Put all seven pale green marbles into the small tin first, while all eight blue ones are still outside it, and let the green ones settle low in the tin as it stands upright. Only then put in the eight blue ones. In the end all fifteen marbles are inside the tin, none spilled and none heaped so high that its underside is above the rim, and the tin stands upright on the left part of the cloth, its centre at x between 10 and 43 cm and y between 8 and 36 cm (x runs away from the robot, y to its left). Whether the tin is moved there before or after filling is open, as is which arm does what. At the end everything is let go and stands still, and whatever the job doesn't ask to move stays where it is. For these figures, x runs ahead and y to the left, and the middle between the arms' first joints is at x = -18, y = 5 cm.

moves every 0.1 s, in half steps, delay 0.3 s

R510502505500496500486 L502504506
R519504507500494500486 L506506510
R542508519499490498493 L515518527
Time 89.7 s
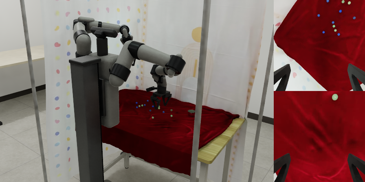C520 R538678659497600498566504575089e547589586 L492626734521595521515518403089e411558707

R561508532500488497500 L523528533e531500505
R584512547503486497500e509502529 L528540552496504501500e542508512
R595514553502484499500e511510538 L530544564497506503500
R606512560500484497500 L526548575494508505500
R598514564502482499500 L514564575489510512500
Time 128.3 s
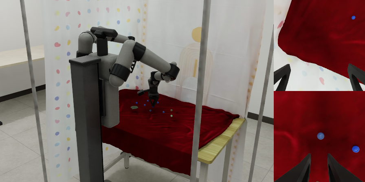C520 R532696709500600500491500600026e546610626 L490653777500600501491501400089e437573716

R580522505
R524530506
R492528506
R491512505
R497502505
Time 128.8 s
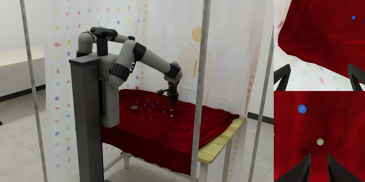C520 R563697710501600500494500600026e547609628 L490653777500600501491501400089e437573716

hold
hold
hold
hold
hold
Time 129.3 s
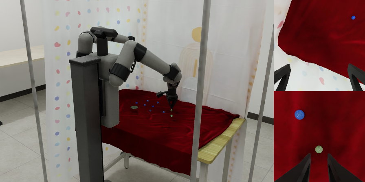C520 R561700710500600500493500600026e546612629 L490653777500600501491501400089e437573716

hold
R501508502
R503516500
R500524497
R500526497
R499520498
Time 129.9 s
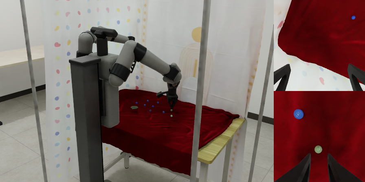C520 R562701711501600500492500600026e546612630 L490653777500600501491501400089e437573716

R498516501
R497510503
R498508501
R498504501501500502484
R500500500500500500484
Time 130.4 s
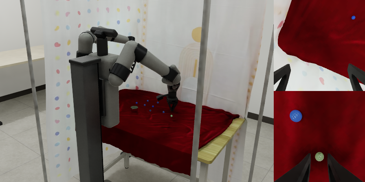C520 R562706710501600500492500600026e545615631 L490653777500600501491501400089e437573716

R500500500500500500491
hold
hold
hold
R500486500
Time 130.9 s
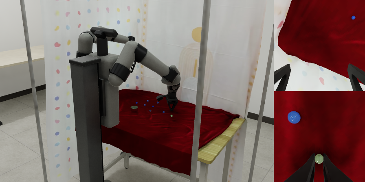C520 R562706710500600501492500600012e545614630 L490653777500600501491501400089e437573716

R500470500
R480444501
R469424497
R429440500
R399470499
R378494496
R374502494
R375496501
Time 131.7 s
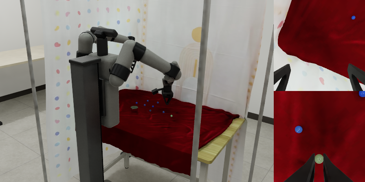C520 R551694712501600503492498600012e547609627 L490653777500600501491501400089e437573716

R369496503
R369498501
R374496502
R392500502
R405504502
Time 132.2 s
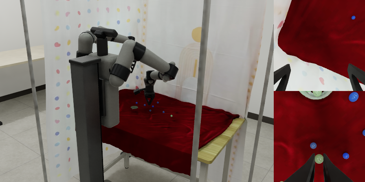C520 R519695712500600501493499600012e544611630 L490653777500600501491501400089e437573716

R439510496
R462514495
R486510496
R498506494
R502502496
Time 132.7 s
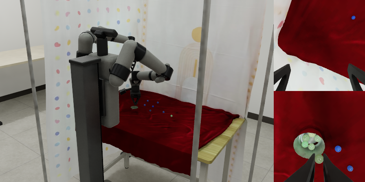C520 R497696713500600502492498600012e539615639 L490653777500600501491501400089e437573716

R502502496
R503502497
R502502496
R502502496
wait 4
R503506497
R506514498
R506512498500500500508
R502508499500500500508
R503490500501500502506
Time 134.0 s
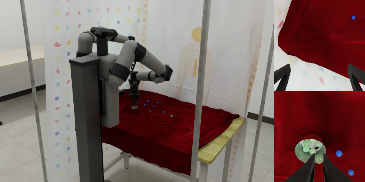C520 R496697712500600501492499600012e539616639 L490653777500600501491501400089e437573716

R510478499
R550478484
R582482473
R620488462502502499507
R627494458503502497507
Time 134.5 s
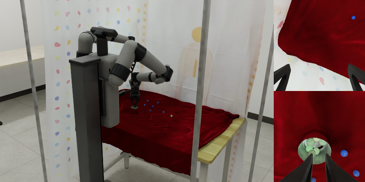C520 R498698710500600500492500600019e540615636 L490653777500600501491501400089e437573716

R630496455
R621492458
R623492459
R627494458
R627494455
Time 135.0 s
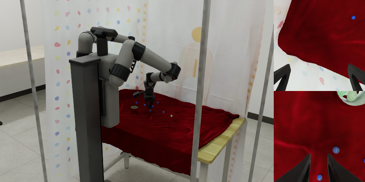C520 R524697699500600499491501600025e548608621 L490653777500600501491501400089e437573716

R621494458
R595504470
R567518480
R528522492
R500526500
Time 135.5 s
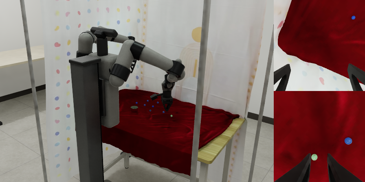C520 R553696688501600499492501600025e550602609 L490653777500600501491501400089e437573716

R492514509
R493504511
R496498508
R499498508
R499498508
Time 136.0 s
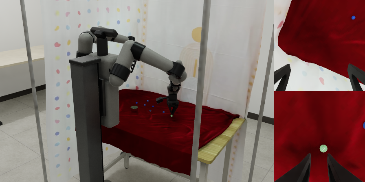C520 R560701685501600499493501600025e550603608 L490653777500600501491501400089e437573716

R498498507
R498496507
R498498504
R498498504
hold
hold
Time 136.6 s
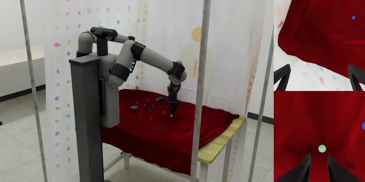C520 R560700686501600500493500600025e550603609 L490653777500600501491501400089e437573716

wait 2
R500508503
R500516506
R497524505
R497528500
R499522498
R500518500
R500512500
R500508500
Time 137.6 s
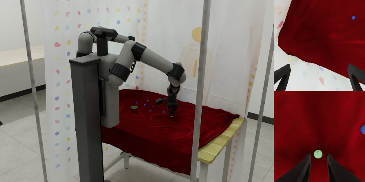C520 R559704687500600500492500600025e550606610 L490653777500600501491501400089e437573716

R500504497498500501484
R503504497498500501484
R502502496500500500492
R499504496
R500502497
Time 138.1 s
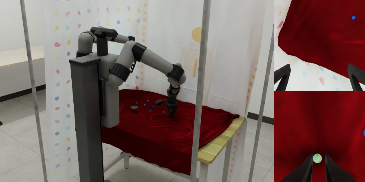C520 R559706687500600500492500600015e550607611 L490653777500600501491501400089e437573716

hold
R500488497
R500472497
R480446507
R465426514
R426442531
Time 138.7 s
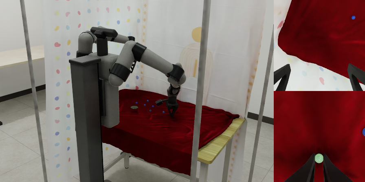C520 R559706687500600501492499600012e550607611 L490653777500600501491501400089e437573716

R400470537
R378492538
R367498541
R376496545
R376496542
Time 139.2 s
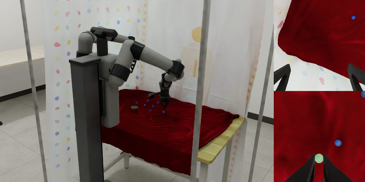C520 R544695693501600502493498600012e550602612 L490653777500600501491501400089e437573716

R372498538
R370498539
R389502533
R405504528
R442510515
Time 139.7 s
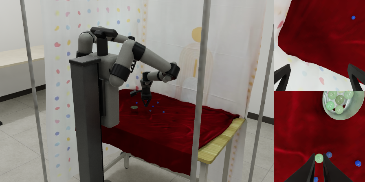C520 R513695703501600501493499600012e546609626 L490653777500600501491501400089e437573716

R471516506
R492512499
R499506496
hold
hold
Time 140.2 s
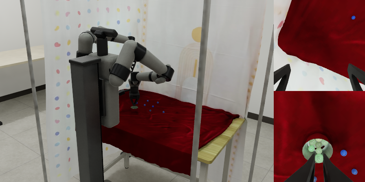C520 R496696709499600502491498600012e540616636 L490653777500600501491501400089e437573716

hold
R500514497
R500528497
R500526497497500500508
R499512498498500501508
R497488505501500502506
R497476503
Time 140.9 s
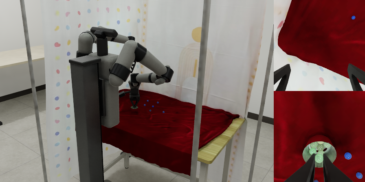C520 R497700708500600500493500600013e540617637 L490653777500600501491501400089e437573716

R515464503
R528450505
R544464505
R533482501
R516496497
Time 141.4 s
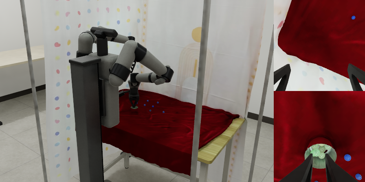C520 R496697708499600500492499600019e540616636 L490653777500600501491501400089e437573716

R507498496
R505498496
R504496499
R504496499
R503498497
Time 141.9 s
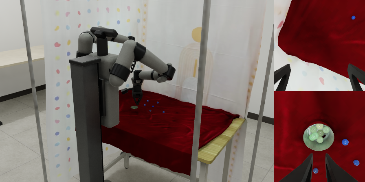C520 R501694709500600501493499600019e542613634 L490653777500600501491501400089e437573716

R504498499
hold
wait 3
R494500500500500500540
R489502499500500500540
R474508501500500500540
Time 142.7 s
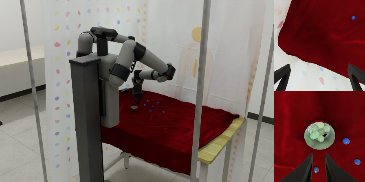C520 R502693709500600500493500600019e542613635 L490653777500600501491501400089e437573716

R466514500500500500524
R466528500500498500512
R481538503
R494542500
R495534504
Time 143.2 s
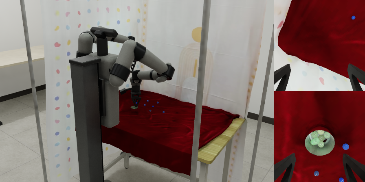C520 R498694709500600500492500600075e541614636 L490653777500600501491501400089e437573716

R492522506
R491516505
R493510504504498502471
R495506504504500502471
R495504504503500500483
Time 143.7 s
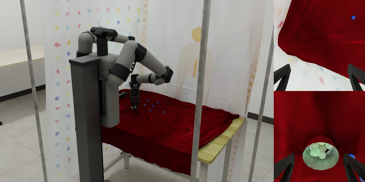C520 R497701708500600499493501600076e539618637 L490653777500600501491501400089e437573716

R495504504503500500494
R495504504503500500494
R497504503503500500494
R496498501501500502504
R497492500
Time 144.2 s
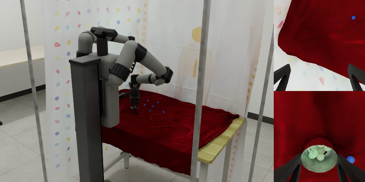C520 R497702708500600500492500600053e539618637 L490653777500600501491501400089e437573716

R501490504500480500500
R506486510500460500500
R500488506500512500500
R502494499499574496500
R495496488499516498500
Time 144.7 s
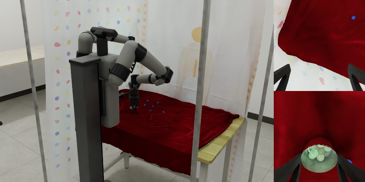C520 R494701708498600500482500598053e539618637 L490653777500600501491501400089e437573716

R483498483498432504500
R512496498500484500500
R537494521500570494500
R501492517500522500500
R458498496497440505500
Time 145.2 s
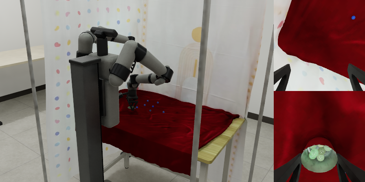C520 R493701706498600500481500598053e539617637 L490653777500600501491501400089e437573716

R484504490498462501500
R523500502502520496500
R525504505502526496500
R506508500500508500500
R498508501
